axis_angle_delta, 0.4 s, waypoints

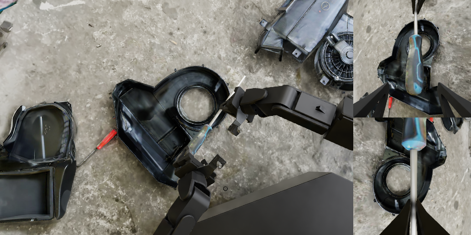R 490 -3 229, 23 58 -78, 71 45 55, 7. L 377 136 280, 63 -27 -73, -74 -48 -46, 69. Camera 373 196 1465, 11 -4 -99, -34 -94 0

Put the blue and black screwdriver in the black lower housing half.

right position: 0.3 0.5 -0.1; rotation: -0.73 0.14 0.67 0.7; gripper: 0.0
left position: 1.8 -0.8 -2.8; rotation: -0.57 -0.15 -0.81 0.2; gripper: 7.0
